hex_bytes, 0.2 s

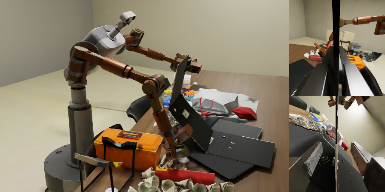R 209 737 1491, 33 -1 94, 66 -72 -23, 39. L 242 479 1768, -33 0 -94, -93 -17 33, 2. Base. Camera 902, 0 34 94, 100 0 0

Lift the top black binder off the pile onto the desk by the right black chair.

7ED7EE8978037FD80B8AE800800800800800800FFF800800800
